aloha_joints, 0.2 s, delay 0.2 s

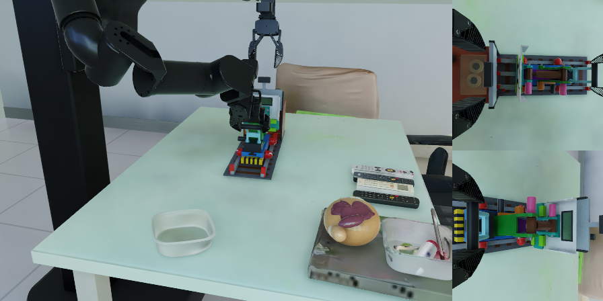R joints -42 -31 71 -92 -22 23 38, 376 91 139, -4 77 -64, 100 6 0, 64. L joints 72 90 62 -120 17 28 -66, 357 370 278, 2 -25 -97, -100 -7 0, 66. Camera 648 -1114 556, -26 89 -37, 96 28 0
[1.249, 1.564, 1.080, -2.093, 0.292, 0.496, -1.156, 0.62, -0.740, -0.535, 1.237, -1.611, -0.387, 0.397, 0.671, 0.61]

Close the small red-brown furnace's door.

[1.249, 1.564, 1.080, -2.093, 0.292, 0.496, -1.156, 0.63, -0.736, -0.563, 1.232, -1.622, -0.391, 0.383, 0.680, 0.22]
